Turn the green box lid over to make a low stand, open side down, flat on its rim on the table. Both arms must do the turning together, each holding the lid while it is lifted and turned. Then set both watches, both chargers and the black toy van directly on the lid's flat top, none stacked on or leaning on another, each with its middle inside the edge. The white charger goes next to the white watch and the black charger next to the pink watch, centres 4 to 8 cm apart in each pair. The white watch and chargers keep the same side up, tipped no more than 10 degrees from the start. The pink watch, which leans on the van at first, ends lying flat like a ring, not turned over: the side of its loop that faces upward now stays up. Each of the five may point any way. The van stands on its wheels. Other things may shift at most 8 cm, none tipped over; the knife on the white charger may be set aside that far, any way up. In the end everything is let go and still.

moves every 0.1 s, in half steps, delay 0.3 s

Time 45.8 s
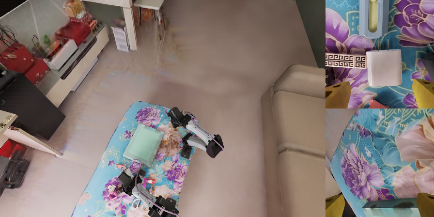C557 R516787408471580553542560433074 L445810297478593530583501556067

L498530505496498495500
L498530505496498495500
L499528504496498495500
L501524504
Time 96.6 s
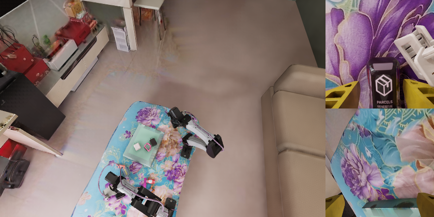C557 R516787408471580553542560433074 L423816280470594483456503590046

L498498505
L498498505
L497498503
L498498505
L497498503
L497498503
L497498503
L498498505
L498498505
L497498503
L497498503
L497498503
L497498503
L497498503
L497498503
L497498503
L499498503
L499498503
hold
L499498503
L499498503501500502495
L499498503500500500495
L499498503500500500491
L499498503500500500491
L500498500500500500491
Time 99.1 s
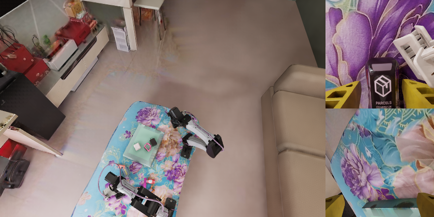C557 R516787408471580553542560433074 L423816281471594483456502590043

L502498499500500500491
L502498499500500500491
L502498499500500500495
L502498499500500500495
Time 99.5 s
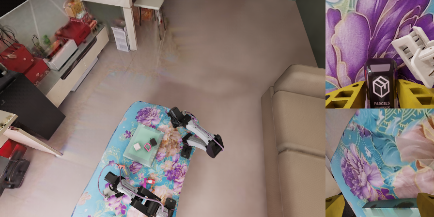C557 R516787408471580553542560433074 L422816281470594484456502590032

L502478499500500500495
L502458499500500500506
L500424500500514500500
L501398502501530502500
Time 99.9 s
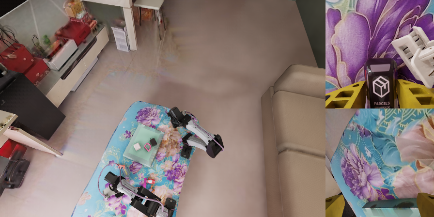C557 R516787408471580553542560433074 L422816281470594484456502590032

L510392509501544504500
L521400516501550504500
L540426535498552501500
L552444552497552499500
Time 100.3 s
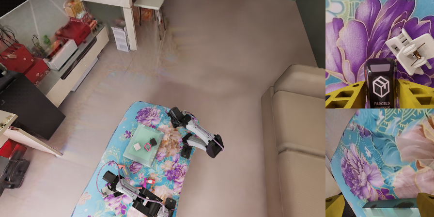C557 R516787408471580553542560433074 L422805282469594487465501594032

L548460551499542498500
L549462555501542502500
L548460557503542503500
L538462546504534505500
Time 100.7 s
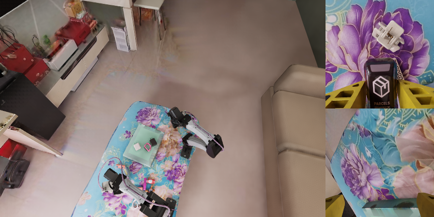C557 R516787408471580553542560433074 L426798286468594493486502599032

L545466554504538505500
L548468557503540503500
L539470544503532503500
L544470552504536505500
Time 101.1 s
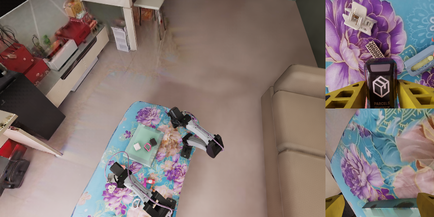C557 R516787408471580553542560433074 L434795295468595500508502600032

L545466556506538504500
L536466547506530506500
L542468557506534506500
L545468561506538506500
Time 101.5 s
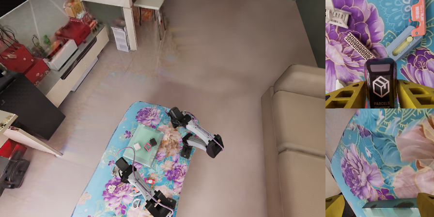C557 R516787408471580553542560433074 L440794302470595504524503597032

L538470552506532506500
L544472559508536504500
L545478562508536504500
L541480556506532504500
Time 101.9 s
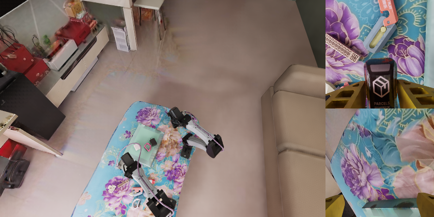C557 R516787408471580553542560433074 L446793310471595510541503591032

L546484564505536502500
L547490566504540501500
L537494557504532501500
L545500561503536501500
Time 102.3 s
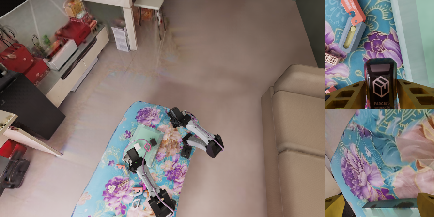C557 R516787408471580553542560433074 L453791318472595517556502583032

L547502566503536501500
L542498566505534502500
L541510562507534502500
L535520556507534502500
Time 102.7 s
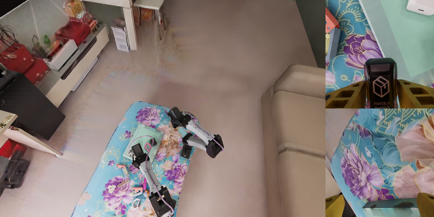C557 R516787408471580553542560433074 L461792327477595521572502570032

L524518544507526502500
L518530532504518501500
L509536518504510501500
L507540513504506501500
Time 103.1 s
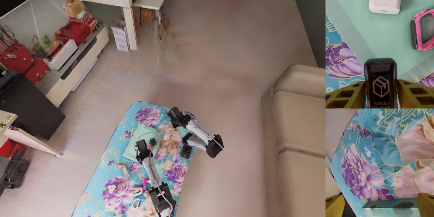C557 R516787408471580553542560433074 L466794335481595525582501557032

L507544508
L507534508
L506526511
L505522509
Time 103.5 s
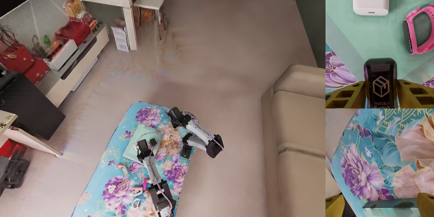C557 R516787408471580553542560433074 L467799336481595526584501555032

L507522508
L508524506
L508524504
L508522504
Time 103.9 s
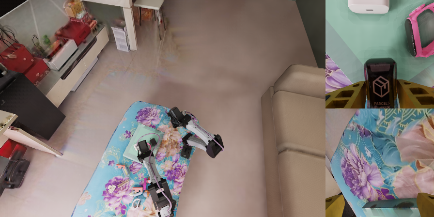C557 R516787408471580553542560433074 L467802337481594527584501555032

L508520504
L508516504
L508514504
L508512504
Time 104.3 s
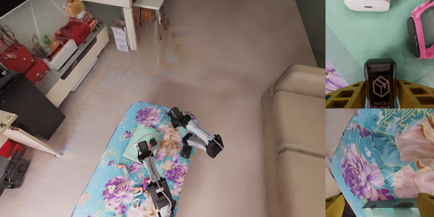C557 R516787408471580553542560433074 L467804337481594527584501555032

L509512501
L509512501
L509510501
L509510501
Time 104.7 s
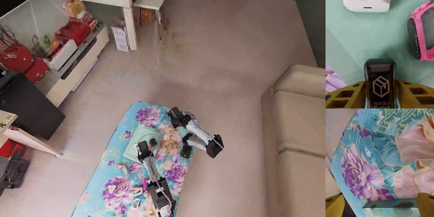C557 R516787408471580553542560433074 L466805337481594528584501555032

L509510501
L509510501
L509510501
L509510501
L509508501
L505506502
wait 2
